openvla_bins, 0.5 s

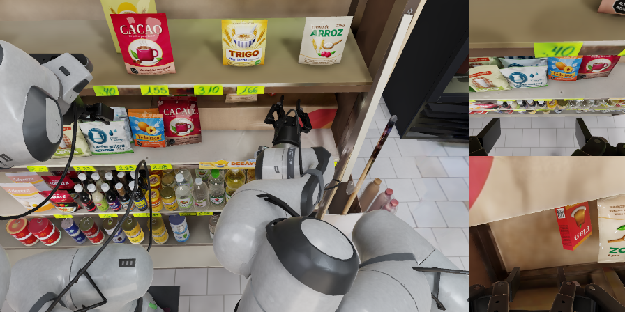R 168 -165 997, 14 -86 48, -97 -22 -11, 48. L -346 -84 780, -1 13 99, 100 0 1, 88. Camera 872, 0 -61 -80

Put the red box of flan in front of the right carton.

122 120 136 128 133 98 139 128 128 128 128 128 128 255
